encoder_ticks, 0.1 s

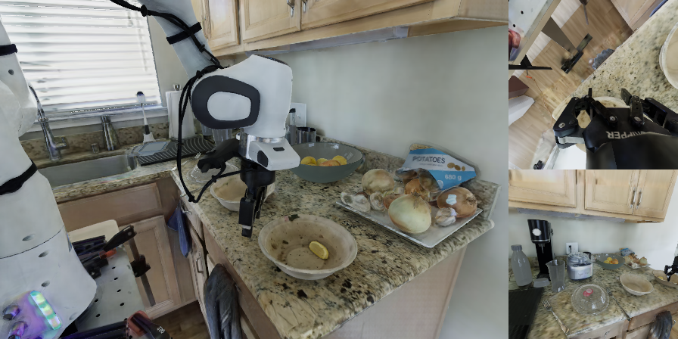R joints -10 4 -1 -153 12 150 27, 379 -62 82, -11 11 -99, 76 65 -1, 70. Camera 118 -486 410, 51 78 -37, 83 -56 -5
1938,2098,2038,310,2186,3755,2358,70

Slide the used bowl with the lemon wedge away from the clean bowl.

1939,2094,2039,307,2189,3765,2368,70
